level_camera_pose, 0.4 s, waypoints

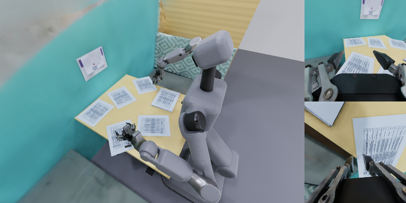R 26 970 1228, -25 96 9, -91 -21 -35, 32. L -213 777 515, -66 28 69, 72 -3 70, 88. Camera 991, 0 72 70, 100 0 0
R507743557475596509409479465032 L447694379434528569572497570088

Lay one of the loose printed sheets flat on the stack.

R507744557475596509409479465016
